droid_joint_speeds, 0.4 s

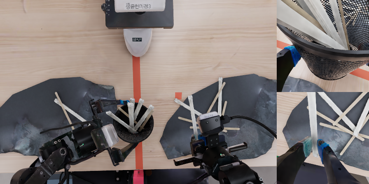R joints -19 27 -11 107 27 -7 -64, 182 -153 69, 24 15 -96, 18 -98 -11, 8. L joints -18 -36 67 68 -19 -22 -26, 237 6 84, 32 -88 -35, -94 -34 0, 85. Camera 299 -10 706, 1 0 -100, -4 -100 0

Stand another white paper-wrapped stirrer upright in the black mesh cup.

[-0.40, 0.09, 0.19, 0.42, 0.11, 0.17, 0.45, 0.96, 0.00, 0.00, 0.00, 0.00, 0.00, 0.00, 0.00, 0.52]
